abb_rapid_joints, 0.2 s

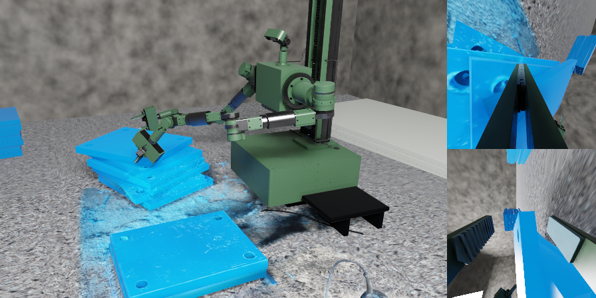R joints 119 -55 -60 -45 91 54 4, 649 -743 247, 97 17 -18, -17 -4 -98, 74. L joints 6 101 15 -40 -93 36 -97, 729 -79 255, 44 -49 -76, 53 -54 65, 0. Camera 938 1742 965, -32 -88 -34, -94 34 0
T_ROB_R: MoveAbsJ [118.8,-54.8,-60.1,-44.7,90.6,54.3,3.7], vmax, fine, tool0;
T_ROB_R: g_MoveTo 73.6;
T_ROB_L: MoveAbsJ [5.6,101.2,15.2,-40.3,-93.4,35.9,-97.2], vmax, fine, tool0;
T_ROB_L: g_MoveTo 0.0;

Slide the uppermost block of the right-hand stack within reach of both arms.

T_ROB_R: MoveAbsJ [119.2,-55.0,-60.2,-44.0,90.5,54.2,3.1], vmax, fine, tool0;
T_ROB_R: g_MoveTo 72.0;
